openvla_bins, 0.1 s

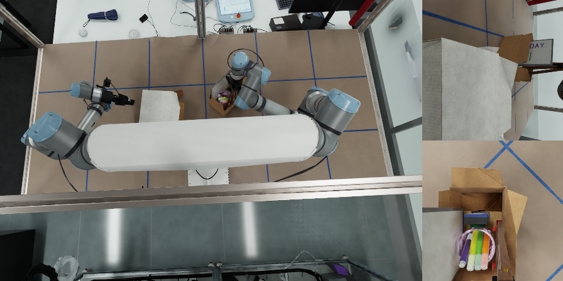R 136 -307 1449, 0 23 97, 73 66 -16, 14. L -476 -229 1485, 89 16 43, 46 -16 -87, 37. Camera 1645, -1 -22 -98

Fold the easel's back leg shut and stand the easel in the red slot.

128 128 128 128 128 128 0 128 128 128 128 128 128 106
